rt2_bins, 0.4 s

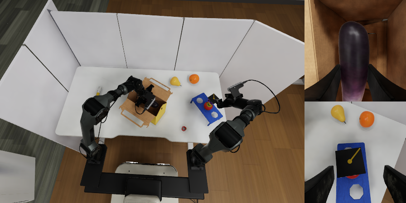R 315 -433 238, 59 32 -74, 49 -87 1, 75. L 322 2 149, 3 -33 -94, -80 56 -22, 39. Camera -153 -38 1067, 46 2 -89, 5 -100 1

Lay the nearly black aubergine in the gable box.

0 128 128 127 128 128 128 62 128 128 127 128 128 127 122
